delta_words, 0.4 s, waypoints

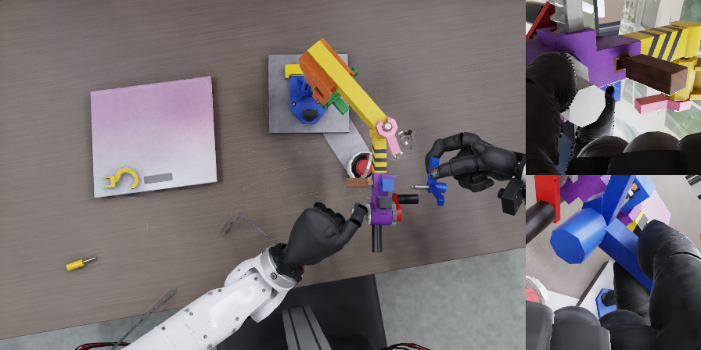R 272 900 85, -99 -11 9, 9 -97 -24, 7, tips 18 -133 189, 17 -155 186, -2 -123 118, 10 -123 107, 23 -120 99. L 164 950 6, 93 23 29, -3 -73 68, 17, tips -17 127 194, -18 154 192, -27 122 117, -12 121 111, 6 120 104. Camera 1167, 0 100 8, 100 0 0

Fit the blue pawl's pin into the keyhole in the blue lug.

R left 7 down 8 away 4 tipaway 5 ccw 1 tipright 5 close 7t499501501i500499501l500500500 L right 0 close 17t499499500i500501500m500500500
